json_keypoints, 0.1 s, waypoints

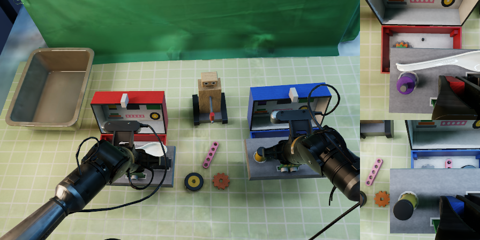R 308 -183 138, 36 2 -93, 6 -100 0, 18. L 280 192 137, 37 0 -93, -1 -100 0, 18. Camera -2 5 851, 49 10 -87, 5 -100 -8
{"right": {"points": [264.6, -186.0, 249.5, 306.4, -164.2, 137.5, 308.8, -201.9, 137.5]}, "left": {"points": [236.0, 191.5, 248.6, 279.9, 172.8, 136.9, 280.2, 210.7, 137.1]}}

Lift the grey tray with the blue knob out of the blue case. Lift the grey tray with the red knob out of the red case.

{"right": {"points": [227.1, -168.6, 252.9, 271.3, -155.9, 141.6, 272.7, -175.9, 141.7]}, "left": {"points": [197.8, 165.5, 246.3, 242.9, 155.3, 135.1, 243.0, 175.3, 135.2]}}
